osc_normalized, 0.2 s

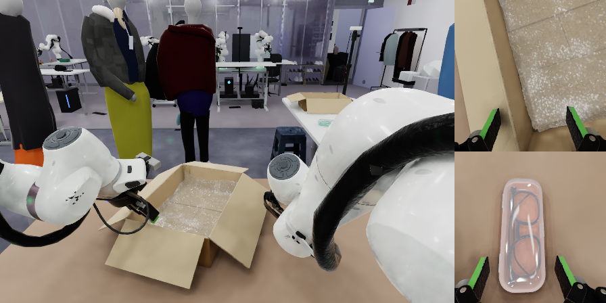R 545 -241 27, 53 -30 -79, -49 -87 1, 85. L 470 228 90, 46 -16 -87, -50 -86 -11, 85. Camera -121 -23 552, 91 2 -41, 2 -100 0

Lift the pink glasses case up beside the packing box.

[0.003, -0.002, -0.037, 0.009, -0.004, 0.000, -0.06, 0.000, 0.000, 0.000, 0.000, 0.000, 0.000, -1.00]
